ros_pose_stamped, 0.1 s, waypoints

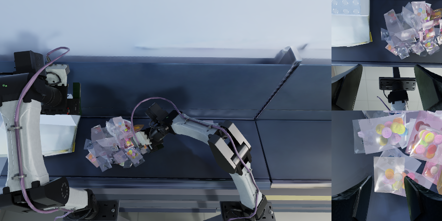R 269 105 28, -27 62 -74, 82 55 17, 53. L 274 363 312, 47 2 -88, 1 -100 -2, 87. Camera -83 35 898, 53 -1 -85, 1 -100 2
right_pose: {position: {x: 0.2695, y: 0.1047, z: 0.0280}, orientation: {x: -0.410, y: -0.838, z: -0.234, w: 0.274}}
right_gripper: {position: 0.0532}
left_pose: {position: {x: 0.2745, y: 0.3633, z: 0.3125}, orientation: {x: -0.970, y: -0.004, z: -0.244, w: 0.009}}
left_gripper: {position: 0.0870}

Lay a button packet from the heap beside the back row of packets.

right_pose: {position: {x: 0.2695, y: 0.1043, z: 0.0278}, orientation: {x: -0.411, y: -0.838, z: -0.234, w: 0.273}}
right_gripper: {position: 0.0424}
